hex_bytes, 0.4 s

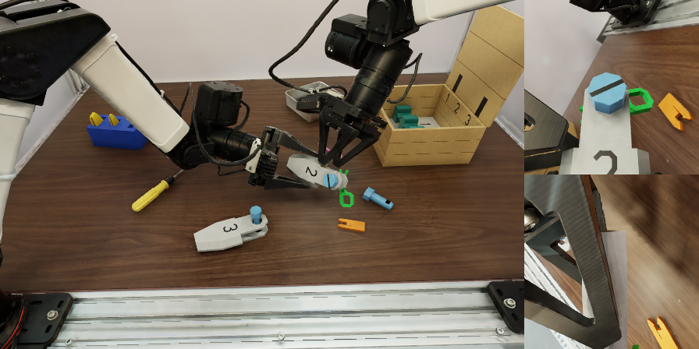R 106 343 426, -45 82 -35, 64 57 52, 40. L 66 369 429, 93 17 -31, -31 82 -48, 49. Camera 454, -2 66 75, 100 3 0

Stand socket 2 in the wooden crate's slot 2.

7F48058B9800800800883800800800800800800F04
